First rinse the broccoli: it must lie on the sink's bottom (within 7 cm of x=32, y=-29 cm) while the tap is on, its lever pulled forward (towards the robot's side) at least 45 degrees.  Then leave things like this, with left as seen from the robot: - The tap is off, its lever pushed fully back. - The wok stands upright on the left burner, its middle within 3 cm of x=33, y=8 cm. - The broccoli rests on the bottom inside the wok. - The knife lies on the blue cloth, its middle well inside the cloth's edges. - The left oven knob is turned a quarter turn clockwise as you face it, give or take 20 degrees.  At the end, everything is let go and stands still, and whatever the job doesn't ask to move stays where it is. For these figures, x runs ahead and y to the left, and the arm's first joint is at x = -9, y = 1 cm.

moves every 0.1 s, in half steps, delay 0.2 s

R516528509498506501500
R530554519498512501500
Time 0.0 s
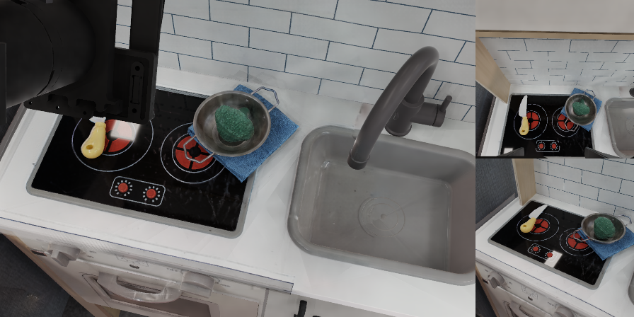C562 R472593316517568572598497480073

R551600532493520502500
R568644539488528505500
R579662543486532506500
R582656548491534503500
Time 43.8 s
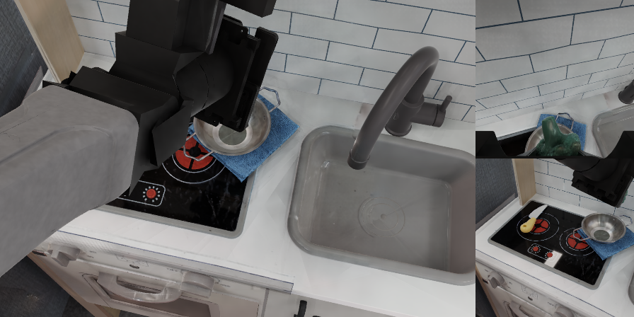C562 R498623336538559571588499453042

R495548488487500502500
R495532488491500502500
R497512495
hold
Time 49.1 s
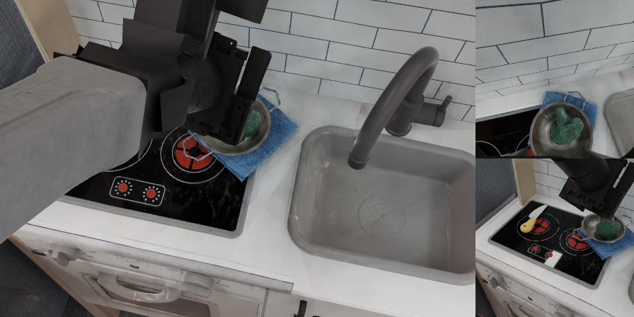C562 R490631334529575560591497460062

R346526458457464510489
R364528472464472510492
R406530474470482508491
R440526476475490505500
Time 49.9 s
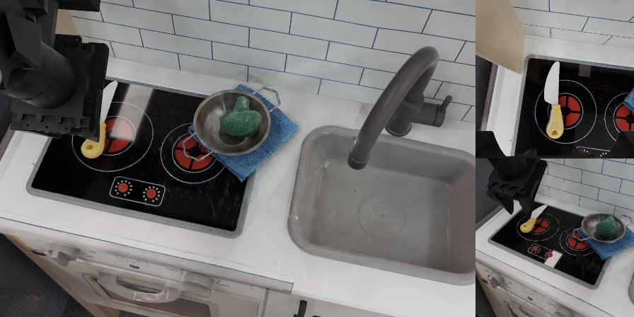C562 R452636328506591541600497491043

R499498496
R499498496
hold
hold
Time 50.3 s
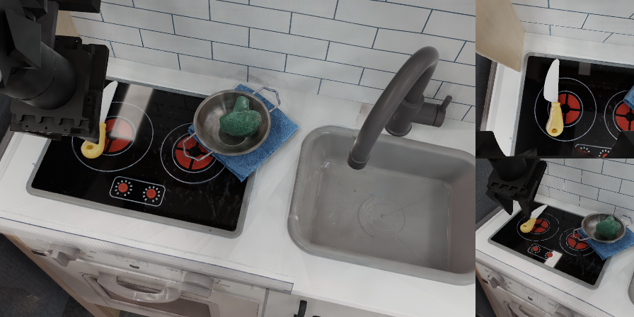C562 R452636327506591540600497491043

hold
hold
hold
hold
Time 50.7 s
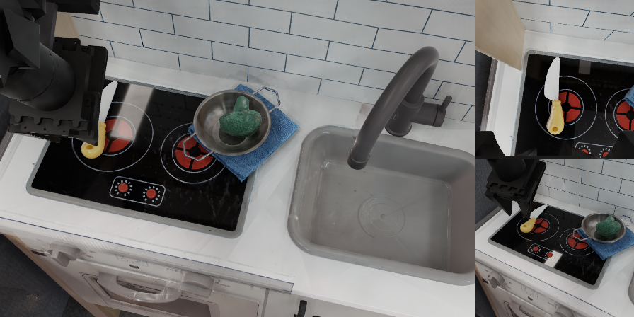C562 R452636326506592539600497491043

R504516514502498501500
R506532527502494501500
R508550536502492501500
R507562540502490501500
R505550533504492501500
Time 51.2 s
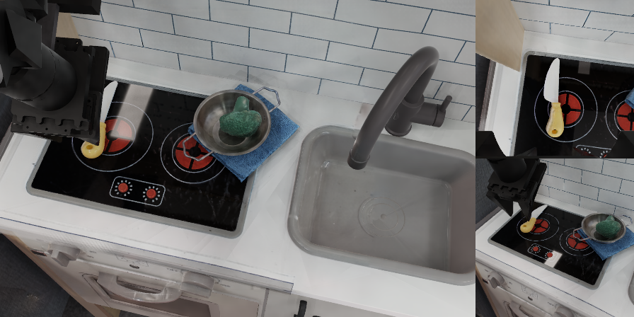C562 R452639328507592539600496492043

R506536527506494502500
R504522522508496502500
R504518516506496502500
R503522509
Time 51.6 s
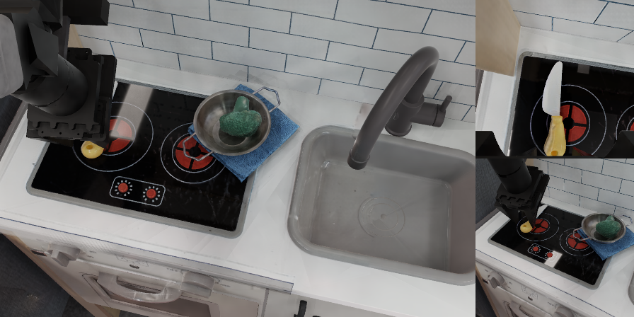C562 R452645331507592538600495494043

R505526504
R504524499
R505522497
R503518497
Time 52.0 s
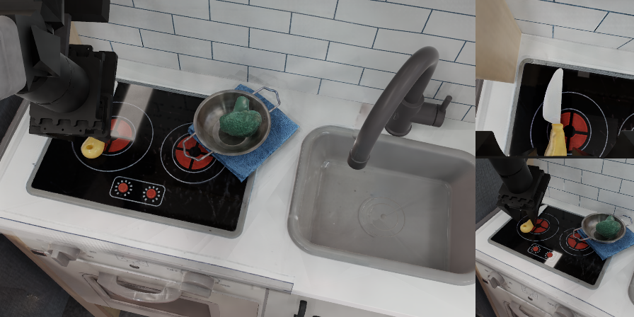C562 R452646333506591540600496494043

R504520495
R504520493
R504520493
R504518493
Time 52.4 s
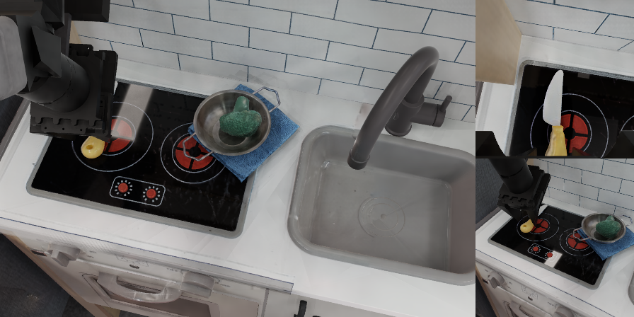C562 R452646333506591541600496494043

R502514492
R501506496
hold
hold
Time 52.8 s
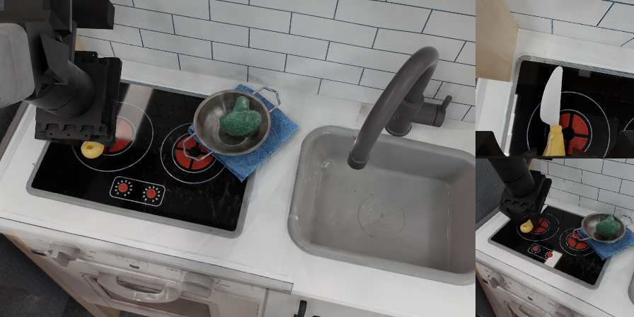C562 R453649332505592540600496495043

hold
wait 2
R500498500500502500493
R500498500500500500493
R500498500500500500487
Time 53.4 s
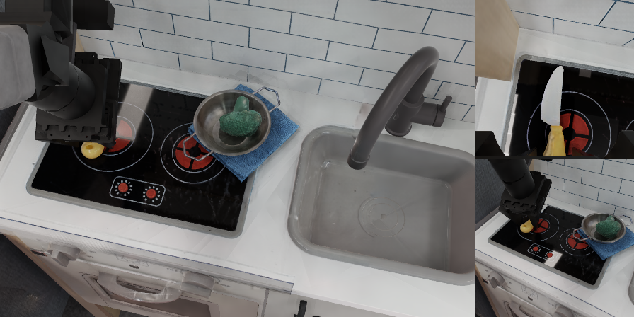C562 R453649332505591540600496496042

R500498500500500500487
R500498500500500500487
R500498500500500500487
R500498500500500500493
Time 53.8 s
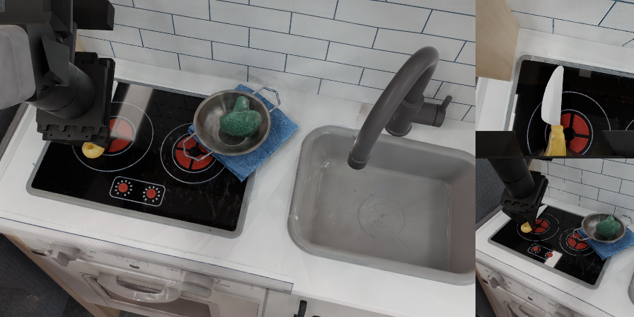C562 R453649332505591540600497496025

R500498500500500500493
R505472491500500500493
R512446483
R553446457
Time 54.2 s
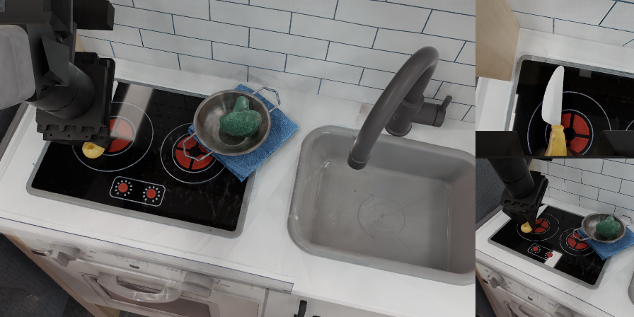C562 R453649332505592540600497496023

R593450440
R617468429
R619488423
R576512443498492499490
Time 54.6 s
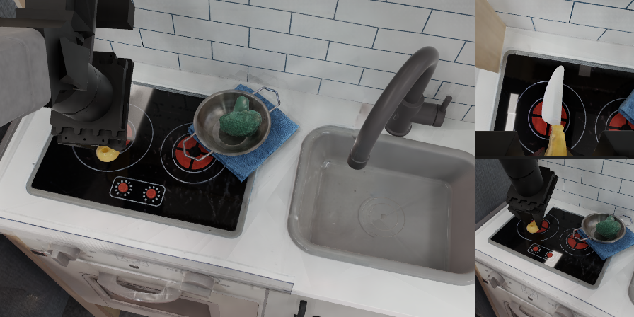C562 R462643327505591540600497493023

R537526467502488501490
R505524491504486501490
R498516508508488500490
R499508516509492498490
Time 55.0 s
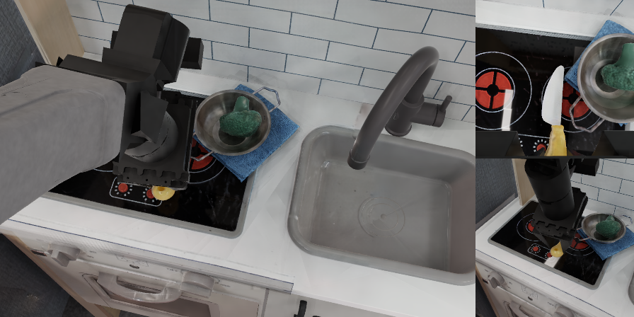C562 R476647315505593536600497492023

R500510515507496498490
R499510510
R498508506
R497508503
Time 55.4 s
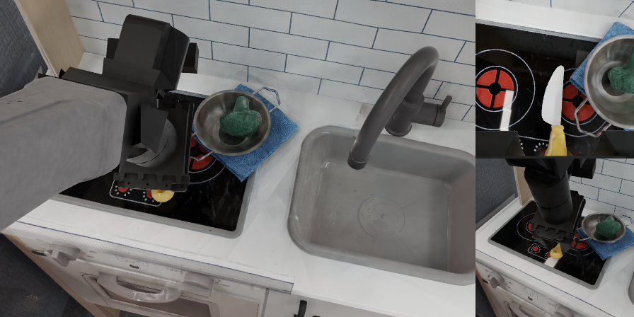C562 R476648317505592540600497494023

R498508501
R498506501
R498506501
R498506501
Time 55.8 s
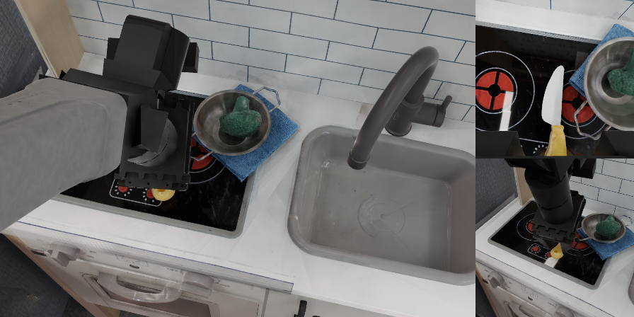C562 R477648317505591540600497494023

R498504499
hold
hold
hold
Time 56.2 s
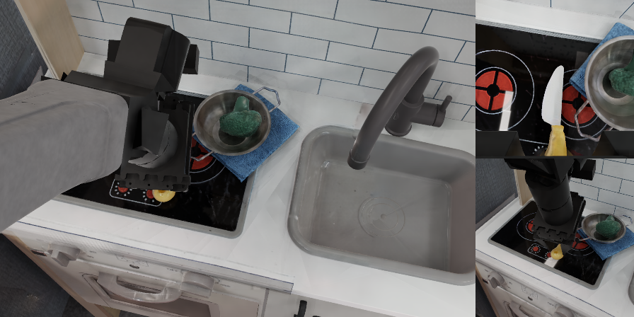C562 R477649317505592540600497494023

hold
R499500502500500500521
R500500500500500500521
R500500500500500500517
hold
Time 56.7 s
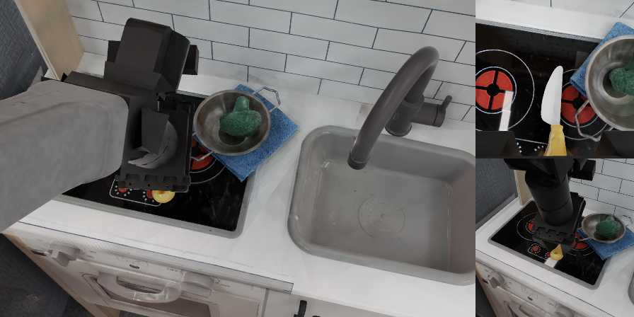C562 R477649317505592540600497494036

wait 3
R499476496
R500452492
R507424485501504504500
R515394484507510506500
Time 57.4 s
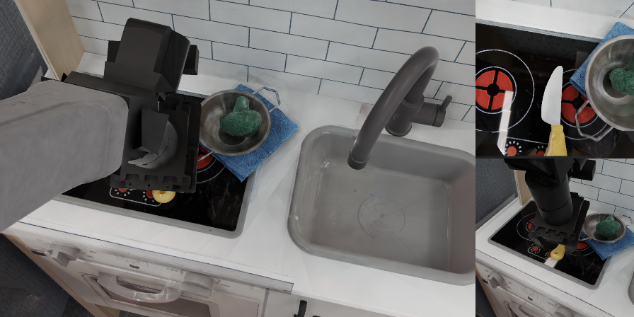C562 R476649317505592539600497495044

R548384502514530517500
R578392513517548528500
R596426521518560539493
R596458521515564546493
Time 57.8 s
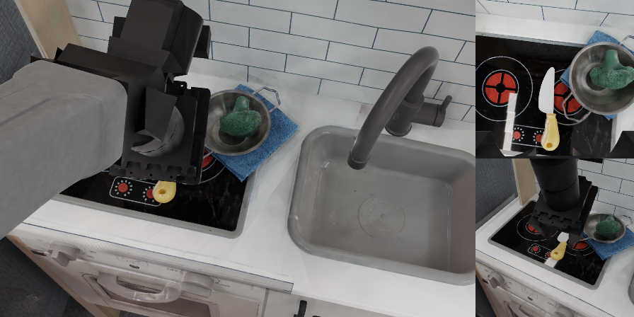C562 R483634317504590543599503484044

R584498521512560550487
R579516524510556549491
R556512523509542538490
R540498527511530526500
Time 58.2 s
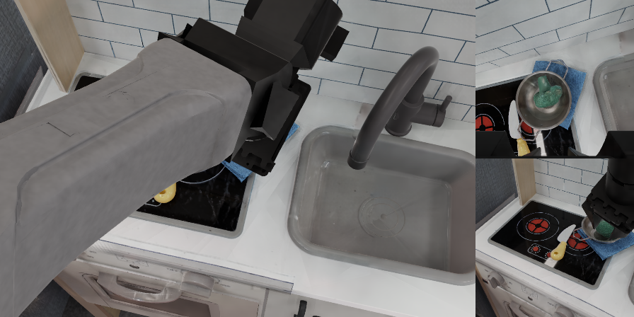C562 R499631320503587549588521457026

R518484524511518514500
R506478523510510507500
R505480518509506505500
R506482514508504502500
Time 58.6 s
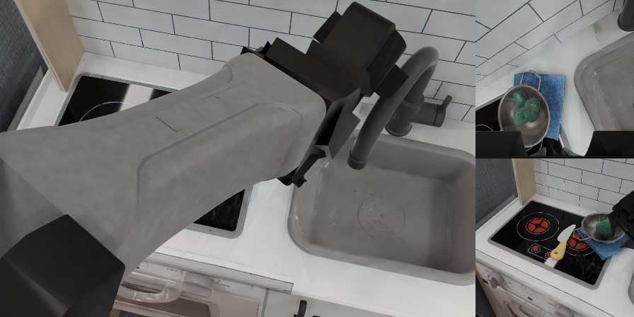C562 R505634321499587550576533444020

R507482512506504502500
R507484512
R505486510
R503492505
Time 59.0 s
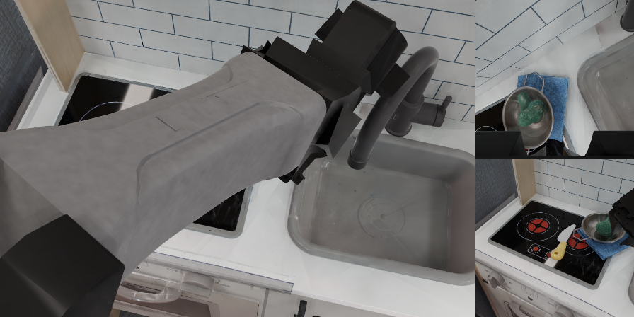C562 R505633323499585552575535444020

hold
hold
hold
R504518516
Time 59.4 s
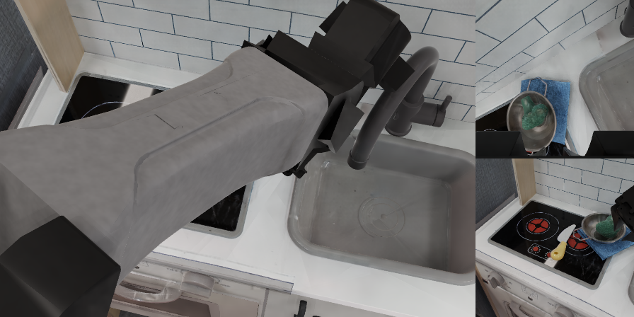C562 R506632324499585553575536444020

R507538533499500498500
R506556542
R500566542
R497552530
R500538521
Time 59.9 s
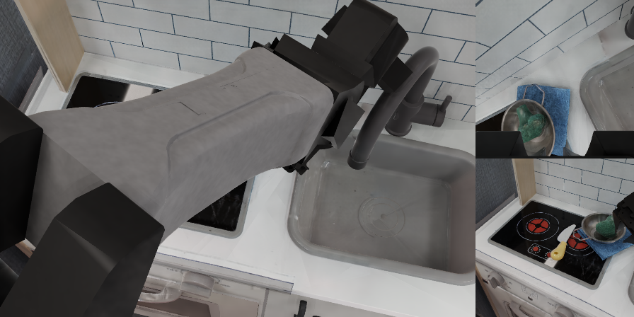C562 R506639328498585552574536444020

R503522511
R503516503
R499518498
R496518493494500498500
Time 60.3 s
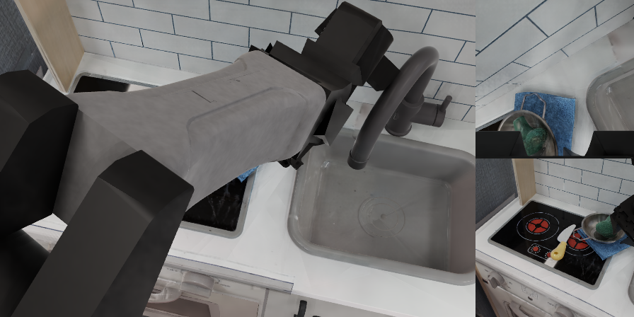C562 R506642331499584554575537444020

R494520492492500500500
R494520492492500500500
R494518492494500500500
R496510493
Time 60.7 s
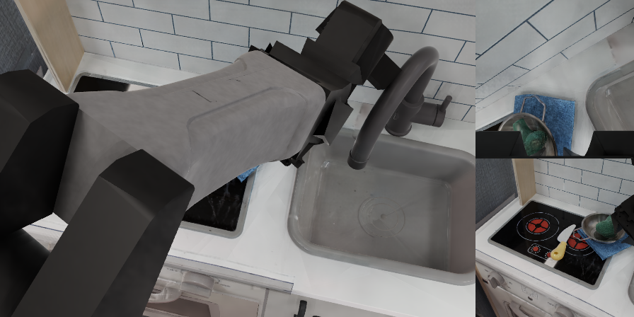C562 R507642332500584554575536444020

R498506493
R498502493
R497502495
hold
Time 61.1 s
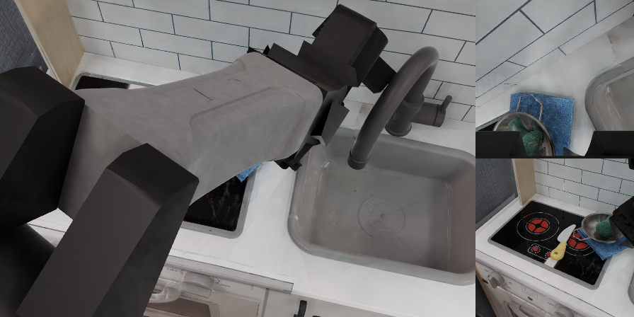C562 R506644331500585552575535443020

hold
R500496500
R500496500
hold
R500496500
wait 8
R500496500500500500479
R500496500500500500479
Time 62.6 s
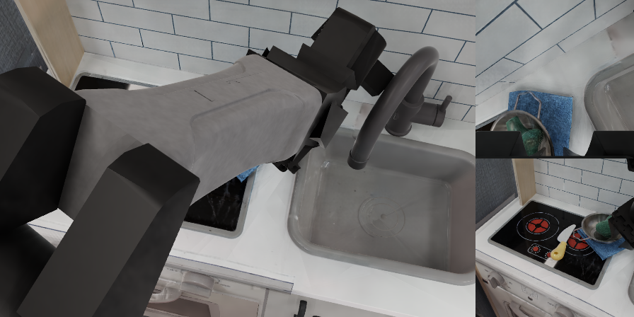C562 R506644331500586552575535443020

R500496500500500500491
hold
hold
hold
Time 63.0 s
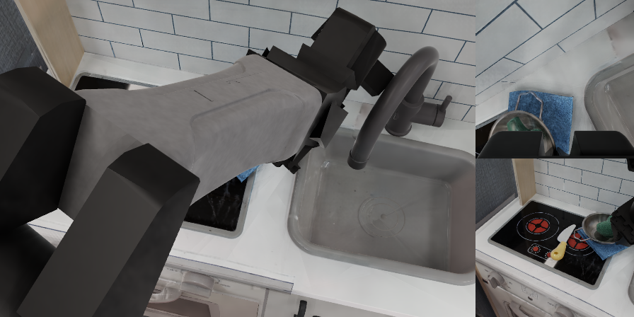C562 R506644331500586552575535443003

R499478502
R498460501
R478450504
R461442511
R428450518506500495497
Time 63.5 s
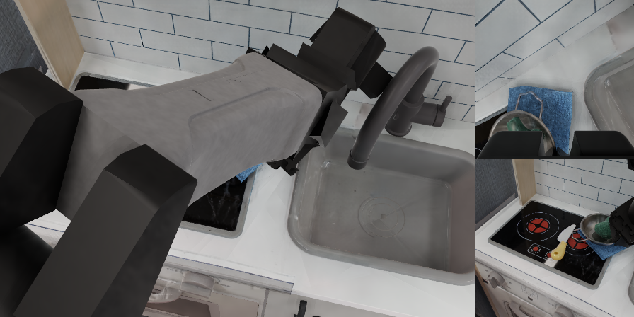C562 R504643329498587549574534442003

R401470516
R386494510
R390504511
R399500516504508499497
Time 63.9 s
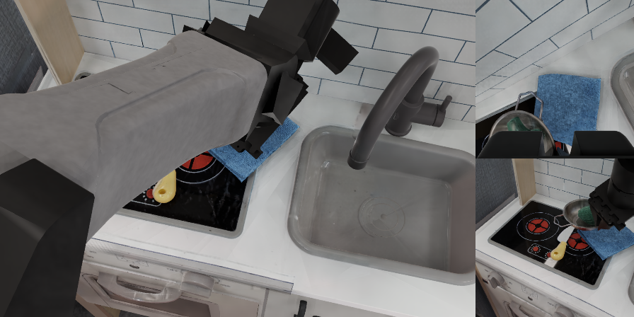C562 R492636330498586550577534445003

R405492524507510496497
R425498528509510497497
R441510528511512497497
R472528525509512497497
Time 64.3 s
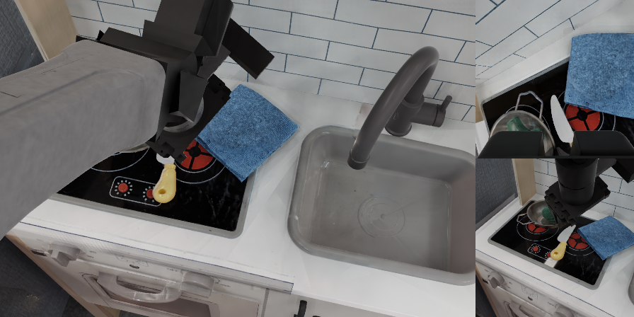C562 R472638329496588547577532446003

R492540520509512498497
R503536524509510497497
R507536525509506498497
R506530523507504498497
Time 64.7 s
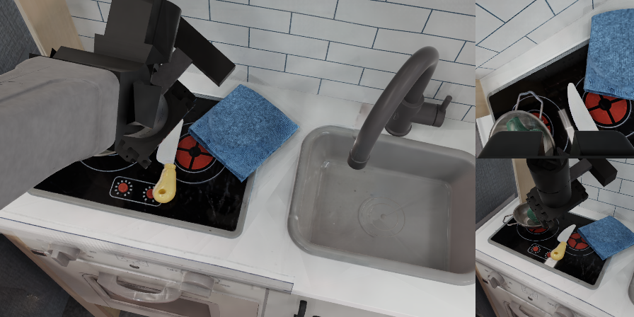C562 R465642329498588548576533444003

R505524518504504499497
R504516514
R502514513
R503516511
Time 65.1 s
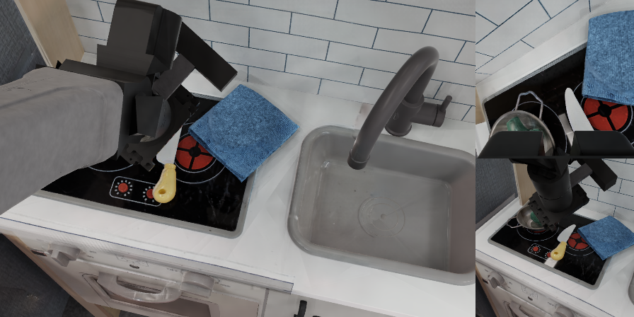C562 R466644331499587550576533444003

R503516511
R502514509
R501510504
R499504502
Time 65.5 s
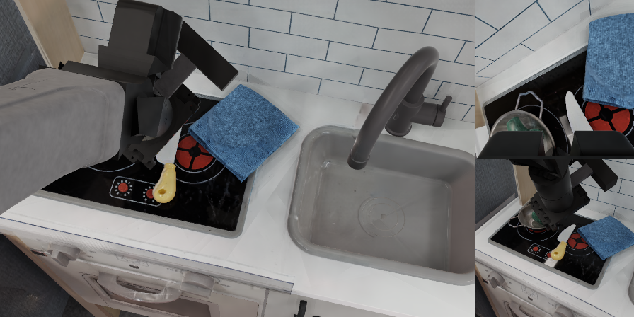C562 R467645332500586551575534443003

hold
hold
hold
hold
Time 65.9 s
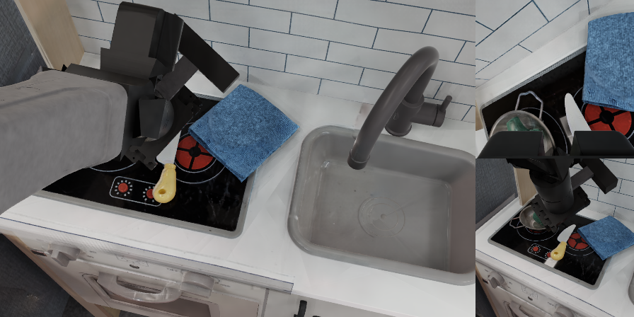C562 R467646332500586551575534443003

hold
R499502498500498500521
R498500499500498500521
R498500499500500500519
hold
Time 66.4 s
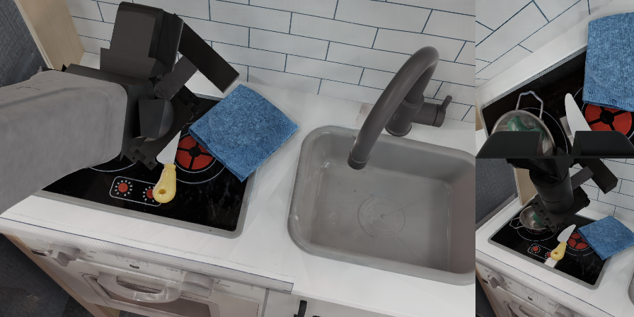C562 R467646332500586551575534443025

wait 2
R505482491
R509462484
R512436468
R511412455
R517408451500484492500
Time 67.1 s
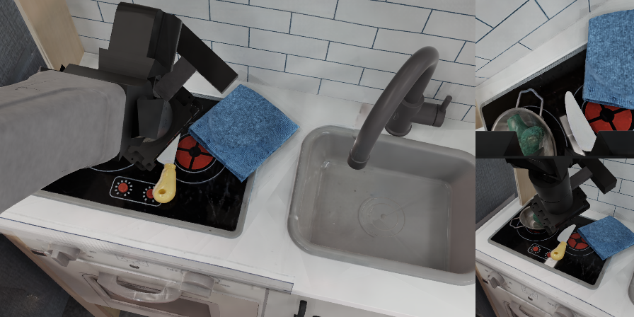C562 R466645331500586550575533443024

R519420445494470484500
R519448445487454473500
R521464446483444468500
R527480445484436462511
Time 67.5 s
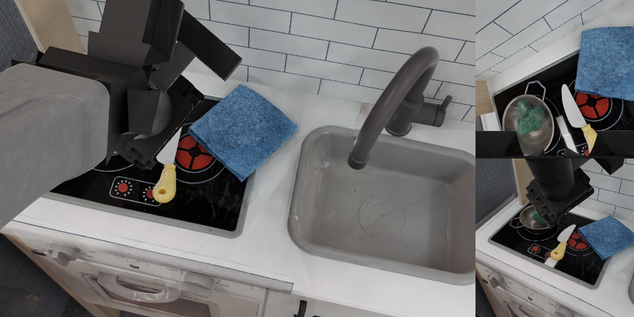C562 R469634325501586551580530448024

R534490443485434458511
R535498448489438461514
R534506450490444464505
R528510456492458472506
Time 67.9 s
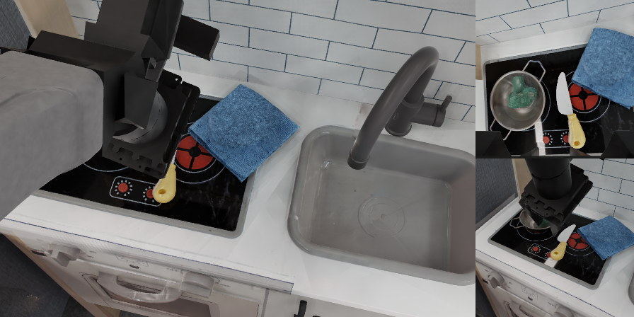C562 R472634317501590544596511475037

R522506467492468479500
R520494483498482485500
R517486491501490490500
R512486493502494492500
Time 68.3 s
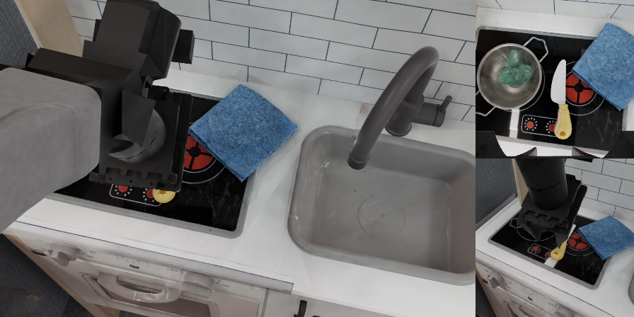C562 R474637312502592540600502492042

R511486493502496494500
R510484495
R510484495
R508486494
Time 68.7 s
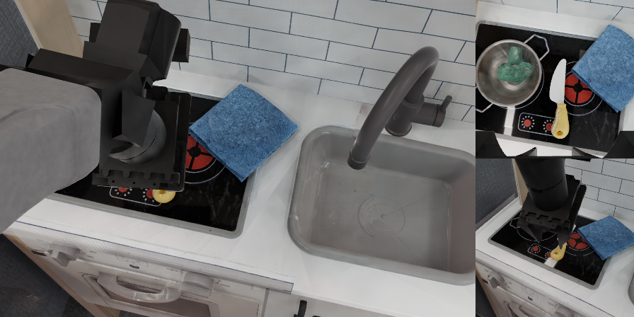C562 R475637312502592540600499495042

R506492495
R501498496
hold
hold
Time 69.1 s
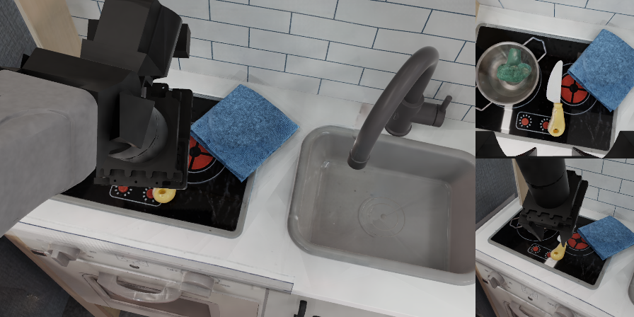C562 R476635312504591541600498496042

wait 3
R502518513
R507536525
R509554534
R509568540
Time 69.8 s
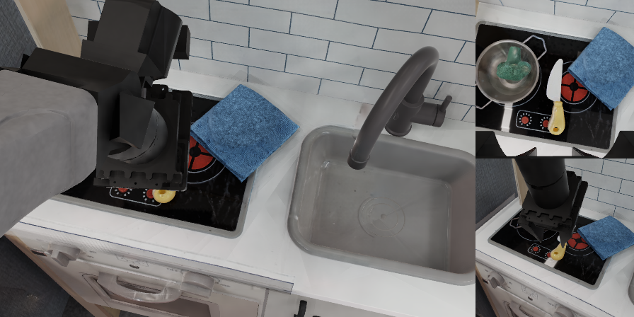C562 R476636312504591540600498496042

R508556536
R506542529
R504530520
R502526515
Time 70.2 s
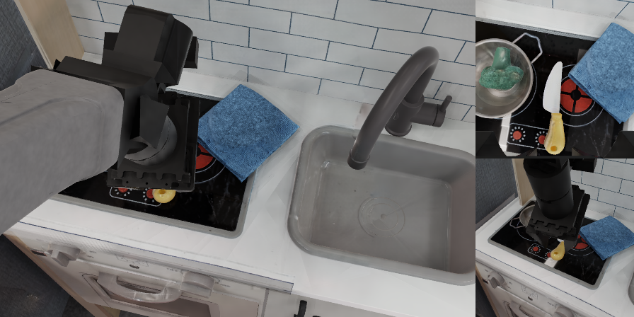C562 R477644315503592539600498496042

R499528510
R500530508
R500526506
R499520504
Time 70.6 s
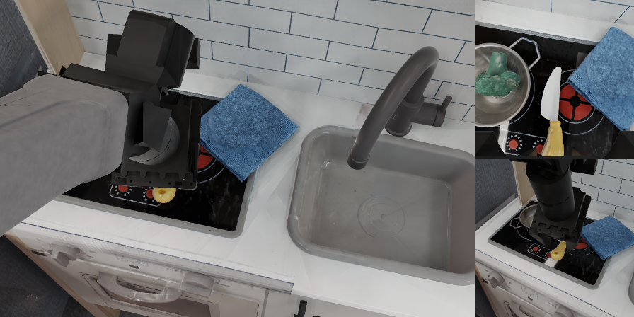C562 R477646317504591541600498496042

R499516504
R499516504
R499514502
R500510500
